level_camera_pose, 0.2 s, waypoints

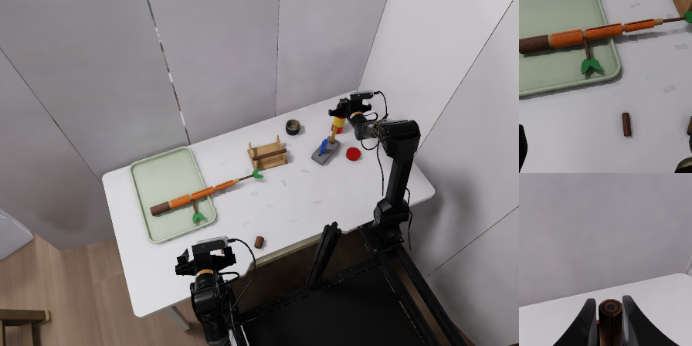R 327 1115 1031, -17 31 93, 98 1 18, 14. L -161 1045 391, -15 60 78, 98 -1 19, 100. Camera 1292, 0 85 53, 100 1 0
R582779508483531593598501518014 L460761348485560578598499519100

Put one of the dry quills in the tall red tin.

R582779509483530594598500518000
